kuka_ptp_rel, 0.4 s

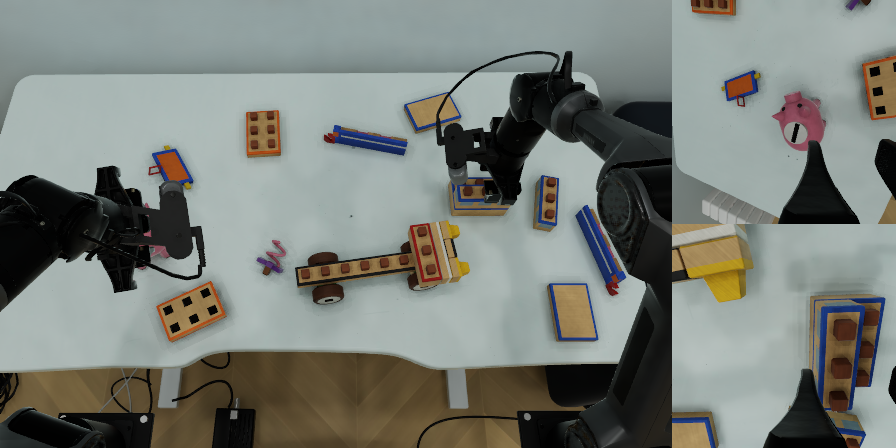R joints 6 125 -83 2 54 -85, 404 -253 102, 0 -1 -100, 100 -1 0, 54. L joints -17 73 -41 12 43 54, 259 252 232, 35 -2 -94, -92 -17 -34, 42. Camera -3 6 854, 40 -1 -92, 0 -100 1

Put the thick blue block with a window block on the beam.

R: PTP_REL {A1 -0.16, A2 2.03, A3 0.63, A4 0.06, A5 -2.70, A6 -0.25}
R: GRIP(53.1)
L: GRIP(41.7)
